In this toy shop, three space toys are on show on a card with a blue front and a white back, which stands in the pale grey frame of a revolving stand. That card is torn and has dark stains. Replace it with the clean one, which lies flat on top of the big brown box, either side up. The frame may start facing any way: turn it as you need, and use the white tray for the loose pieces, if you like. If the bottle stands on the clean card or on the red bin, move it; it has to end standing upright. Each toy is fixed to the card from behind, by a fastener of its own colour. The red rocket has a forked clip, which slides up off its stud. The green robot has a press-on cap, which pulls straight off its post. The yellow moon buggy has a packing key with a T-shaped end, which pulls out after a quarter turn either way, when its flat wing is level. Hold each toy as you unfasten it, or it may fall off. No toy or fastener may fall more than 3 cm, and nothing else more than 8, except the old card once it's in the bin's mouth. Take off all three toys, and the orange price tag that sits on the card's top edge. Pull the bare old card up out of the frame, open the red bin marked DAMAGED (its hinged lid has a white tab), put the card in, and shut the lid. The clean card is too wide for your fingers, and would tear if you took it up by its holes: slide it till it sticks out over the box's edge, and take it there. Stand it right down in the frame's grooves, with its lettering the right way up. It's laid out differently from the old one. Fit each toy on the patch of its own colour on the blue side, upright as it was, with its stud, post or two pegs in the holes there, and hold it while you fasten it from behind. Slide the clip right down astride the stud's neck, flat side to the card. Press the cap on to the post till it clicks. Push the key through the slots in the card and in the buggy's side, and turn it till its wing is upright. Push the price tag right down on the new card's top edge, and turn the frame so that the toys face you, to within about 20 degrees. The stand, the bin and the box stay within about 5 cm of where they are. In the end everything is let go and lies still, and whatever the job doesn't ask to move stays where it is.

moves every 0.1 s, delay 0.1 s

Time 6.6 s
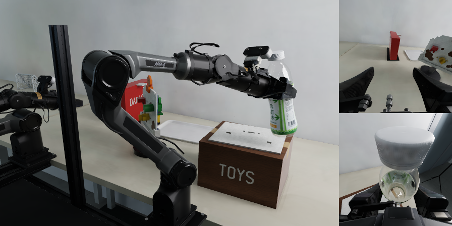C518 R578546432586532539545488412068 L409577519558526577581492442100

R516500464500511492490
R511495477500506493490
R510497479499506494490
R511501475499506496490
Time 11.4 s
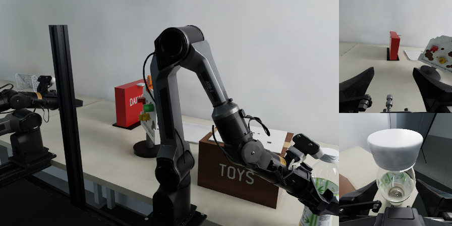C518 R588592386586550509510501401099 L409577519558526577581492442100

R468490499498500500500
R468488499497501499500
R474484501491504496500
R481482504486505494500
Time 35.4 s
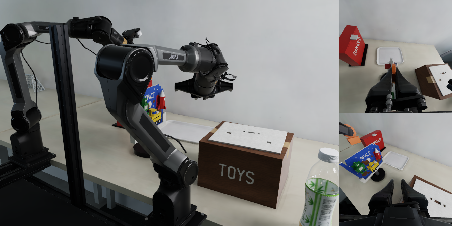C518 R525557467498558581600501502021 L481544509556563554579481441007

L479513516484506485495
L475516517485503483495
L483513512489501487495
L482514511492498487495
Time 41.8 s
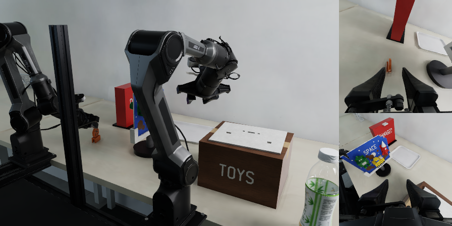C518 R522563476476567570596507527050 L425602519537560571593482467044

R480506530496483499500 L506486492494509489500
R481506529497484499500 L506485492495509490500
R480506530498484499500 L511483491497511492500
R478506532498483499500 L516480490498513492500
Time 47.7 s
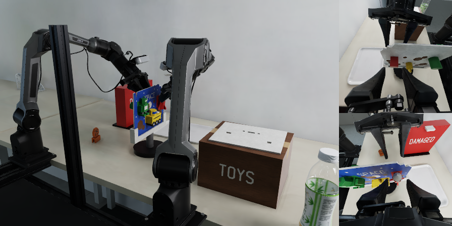C518 R496572514443571541560502580050 L480571523565569467454501411044

R494505507
R495506507
R496505507
R497503506
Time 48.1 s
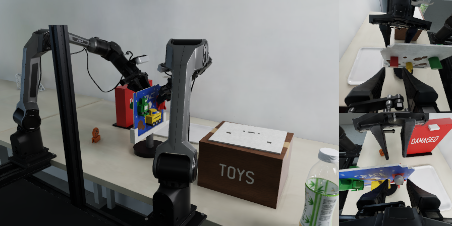C518 R494574515443571540559502581050 L480571523565569467454501411044

R499502504
R499501503
R500500503
R500501503
R500501503
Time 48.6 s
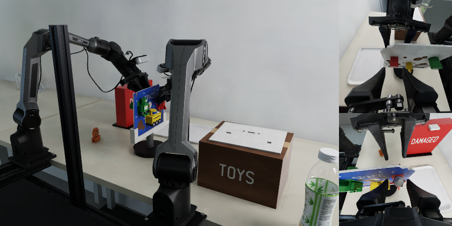C518 R494575515443571540559502581050 L480571523565569467454501411044

R500501502
hold
hold
R500501500500500500460
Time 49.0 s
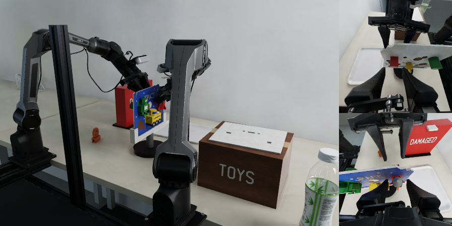C518 R494575516443571542560501580050 L480571523565569467454501411044

R500500500500500500460
R500500500500500500466
R500500500500500500475
R500500500500500500475
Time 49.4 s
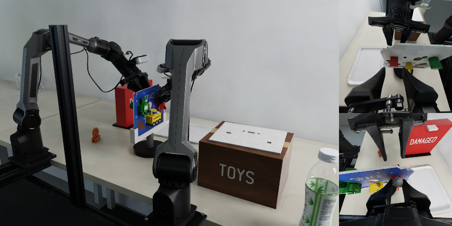C518 R494575516443571542560501580027 L480571523565569467454501411044

R500500500500500500475
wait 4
R499500500500497500490
R498500501500495500490
R498500501500496499490
hold
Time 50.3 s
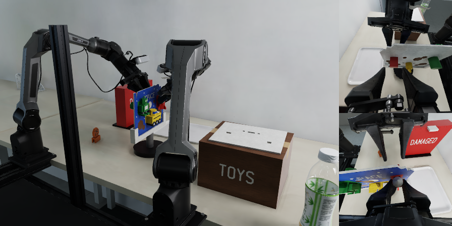C518 R493575516442570541559501581027 L480571523565569467454501411044

hold
hold
L506504497
L510508494
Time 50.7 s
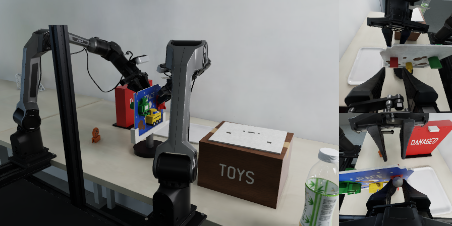C518 R493575516442571541558501581027 L480571523565568467454500411044

L511509495499499500500
L511511495
L510514497
L509516497
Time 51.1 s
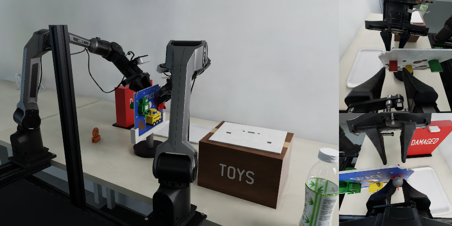C518 R493575516442571540557501582027 L483571521566568467454501411044

L509516497
L508515497
L508515497
L507514497
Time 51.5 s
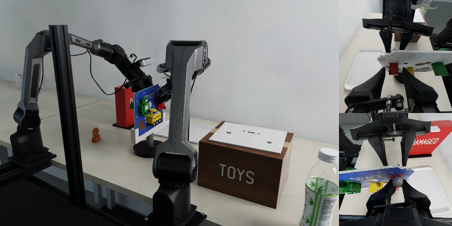C518 R493575516442571540557501582027 L485573521566567467454501411044

L505513498
L503511499
L502510499
L502509499
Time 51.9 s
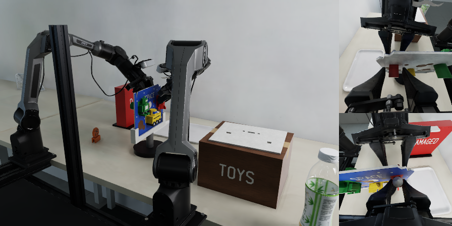C518 R493575516442571540557501582027 L486574520566567467454501411044

L502509499
L501507499
L501505500
L500502500
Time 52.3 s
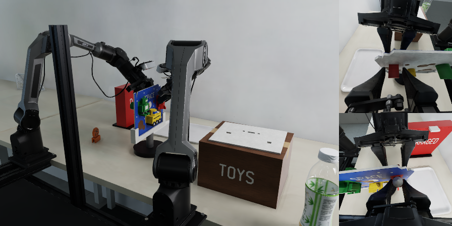C518 R493575516442571540557501582027 L486576520565568467455500411044

hold
hold
L500500500500500500460
L500500500500500500460
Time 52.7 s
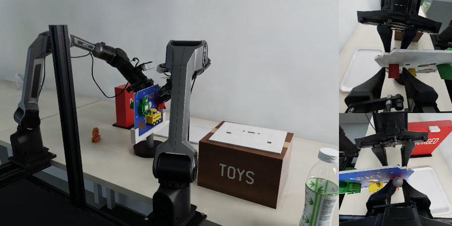C518 R493575516442571540557501582027 L487577520565568467455499411044

L500500500500500500471
L500500500500500500478
L500500500500500500478
L500500500500500500478
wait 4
R500500500500500500509
R499500500
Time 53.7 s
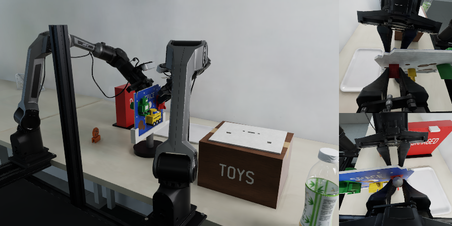C518 R493575516442571540557501582027 L487577520565568467455500411023

hold
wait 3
L500500500499500497490
L500500500498500495490
L500499500498500496490
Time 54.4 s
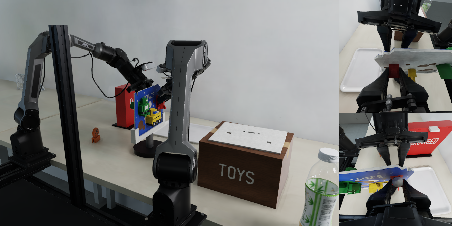C518 R493575517442571540557501582027 L487577520566567466455499411023

L500498500
L500497500
L500495501
L501494501
L501492501
L500490501
L500488501
L501485501
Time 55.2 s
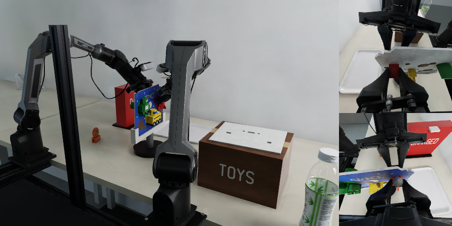C518 R493575517442571540557501582027 L487577520567565466455499411023

L500482500
L500482500
L500482500
L500480500
